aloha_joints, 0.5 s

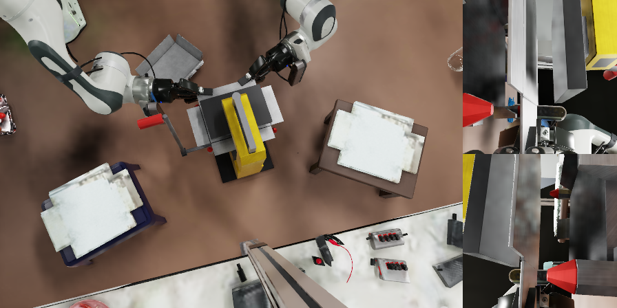R joints 10 29 23 -127 132 114 -84, 484 -25 199, 28 96 4, 5 3 -100, 3. L joints -18 20 -12 -139 -138 109 81, 474 87 199, 39 -92 1, -3 -1 100, 3. Camera 872 -43 1078, -20 5 -98, 23 97 0
[-0.308, 0.353, -0.204, -2.424, -2.417, 1.899, 1.414, 0.04, 0.167, 0.512, 0.399, -2.221, 2.311, 1.981, -1.460, 0.04]

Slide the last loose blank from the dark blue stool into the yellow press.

[-0.297, 0.364, -0.203, -2.417, -2.385, 1.894, 1.388, 0.00, 0.185, 0.520, 0.385, -2.207, 2.305, 1.991, -1.430, 0.00]
